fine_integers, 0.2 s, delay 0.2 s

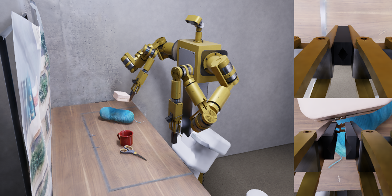R 401 -172 205, 51 -3 -86, -4 -100 2, 10. L 353 499 185, 1 3 -100, 2 -100 -3, 0. Camera 936 1677 907, -32 -88 -34, -94 34 0
40101,-17152,20467,30066,-553,8164,1015,35267,49924,18488,-31145,-280,-230,0

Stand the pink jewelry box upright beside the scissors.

38833,-7114,16917,31092,4028,6500,0,35267,49924,18487,-31145,-282,-228,0
